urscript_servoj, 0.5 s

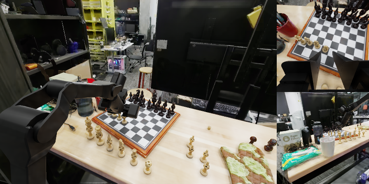R joints 5 108 82 -29 0 0, 484 42 107, 57 5 -82, 9 -100 0, 31. Camera 13 -218 524, 82 31 -48, 38 -93 4
servoj([0.0873, 1.8867, 1.4266, -0.4993, 0.0011, -0.0036])
rq_move(162)

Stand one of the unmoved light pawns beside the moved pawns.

servoj([0.0875, 1.9998, 1.4412, -0.3968, 0.0050, -0.0033])
